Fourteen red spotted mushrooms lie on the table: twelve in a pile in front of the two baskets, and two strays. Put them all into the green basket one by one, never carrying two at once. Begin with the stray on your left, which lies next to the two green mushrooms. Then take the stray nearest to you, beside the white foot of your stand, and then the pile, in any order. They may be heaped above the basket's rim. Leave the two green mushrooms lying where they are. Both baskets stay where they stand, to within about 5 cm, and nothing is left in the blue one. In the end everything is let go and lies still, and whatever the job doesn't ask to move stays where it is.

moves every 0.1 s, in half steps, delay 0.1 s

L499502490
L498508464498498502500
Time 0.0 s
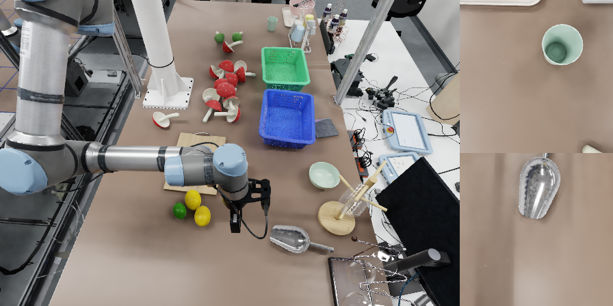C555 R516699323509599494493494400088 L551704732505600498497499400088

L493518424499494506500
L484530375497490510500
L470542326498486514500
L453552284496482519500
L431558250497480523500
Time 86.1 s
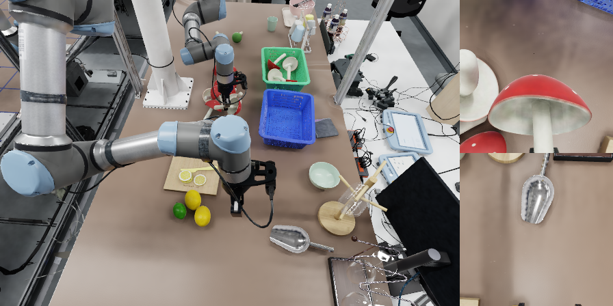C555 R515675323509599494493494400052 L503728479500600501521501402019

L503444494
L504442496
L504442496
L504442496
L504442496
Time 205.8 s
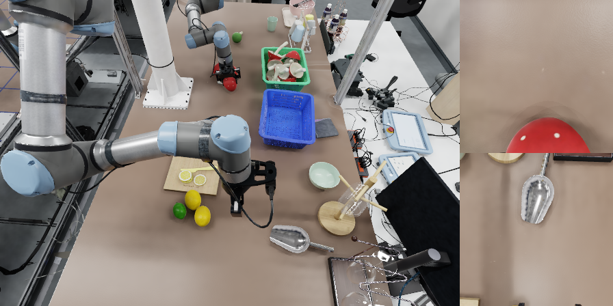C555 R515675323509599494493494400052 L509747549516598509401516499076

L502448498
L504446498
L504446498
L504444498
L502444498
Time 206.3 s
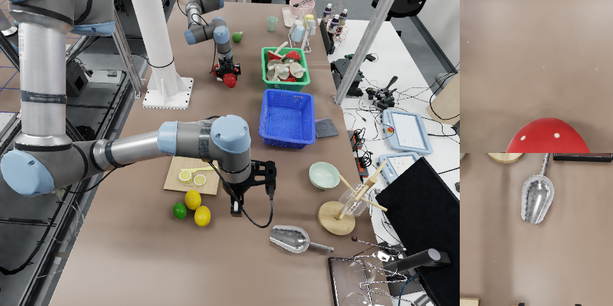C555 R515675323509599494493494400052 L509741550515598510401515499076

L502444498
L502444498
L502444498
L502446498
L502446498
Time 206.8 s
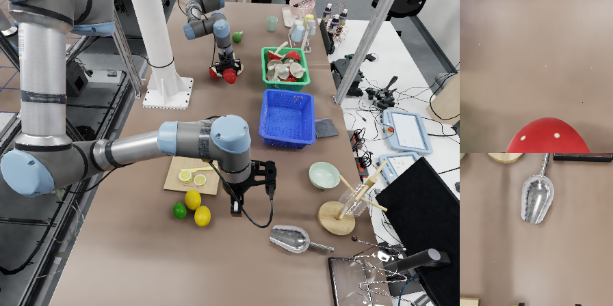C555 R515675323509599494493494400052 L509734550515598510401515499076

L502444498
L502444498
L504444498
L504444498
L502444498
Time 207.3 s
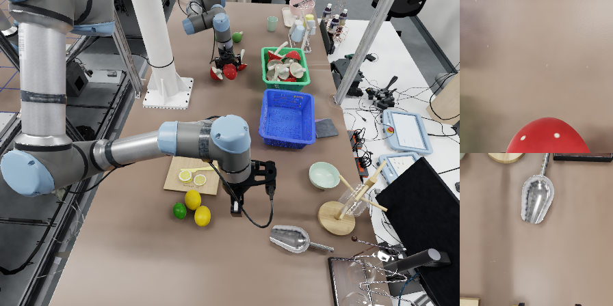C555 R515675323509599494493494400052 L509726550515598510401515499076

L502444498
L502450498
L502462498
L502474498
L502484498
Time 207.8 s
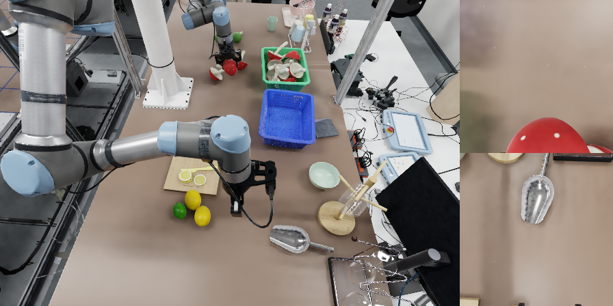C555 R515675323509599494493494400052 L509719550515598510401515499076

L502490498
L502492498
L502496498
hold
hold
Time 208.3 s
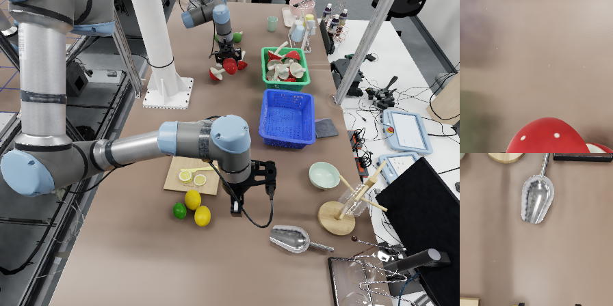C555 R515675323509599494493494400052 L509718549515598509401515499076

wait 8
L527500503500496502490
L596496511499488506490
L692478524495476513490
L789448541490464519490
L754448537490468517490
L693454530491476513490
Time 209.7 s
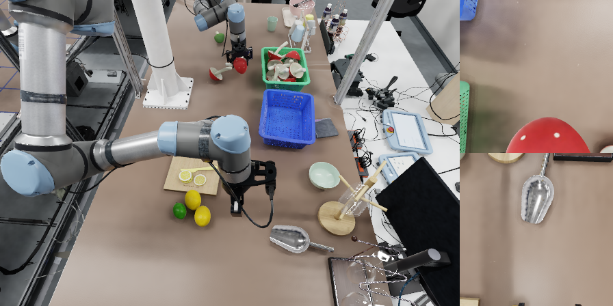C555 R515675323509599494493494400052 L528717552510599510401511490076

L715428546487474514490
L732406560483474512490
L695416552485478510490
L671418549485480508490
L613440533489488505490
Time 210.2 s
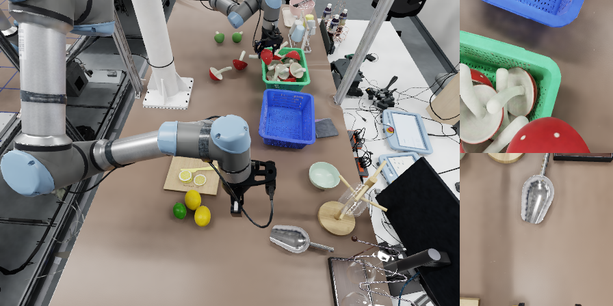C555 R515675323509599494493494400052 L561707559502600504403503476076

L569460520492492503490
L537476510496496502490
L519486504
L510492501
L506494499
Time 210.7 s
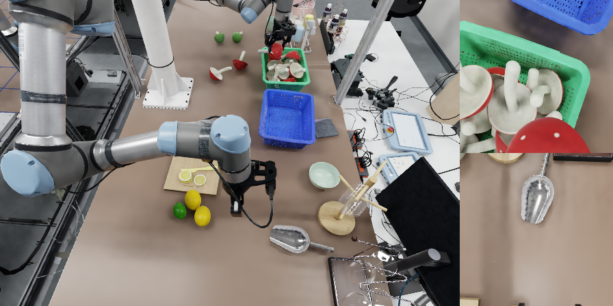C555 R515675323509599494493494400052 L572701562500600500404500472076

L504496500
hold
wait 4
L508508501
L518514502
L527520503
